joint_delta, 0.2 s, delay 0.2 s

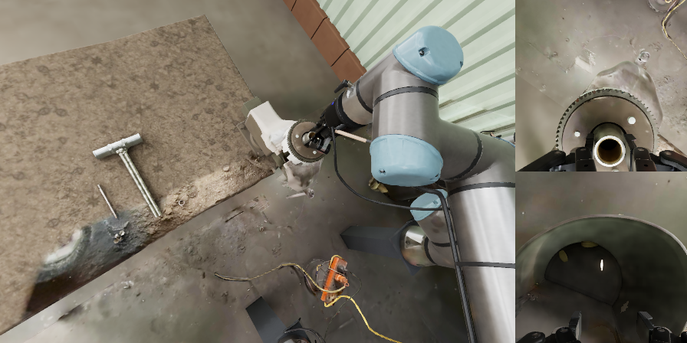R joints 4 -74 123 -140 -90 -7, 166 -773 401, 0 0 -100, 98 19 0, 60. L joints 49 -72 81 -99 -90 -76, 551 3 638, 0 0 -100, -58 82 0, 33. Camera 525 341 1128, 4 -32 -95, -51 -82 26

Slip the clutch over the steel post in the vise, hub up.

R500500500500500500501 L500498492509500500543
